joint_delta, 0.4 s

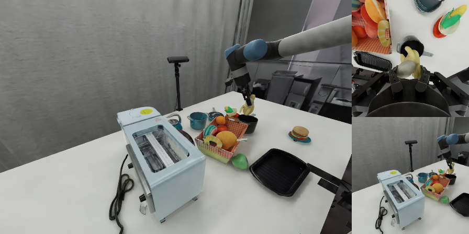R joints -202 -43 59 -87 -111 -45, 676 -220 201, -41 -21 -89, 45 -89 1, 61. Camera 355 505 507, 71 -49 -50, -58 -81 -3

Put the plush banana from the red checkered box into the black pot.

R497538530434498498461
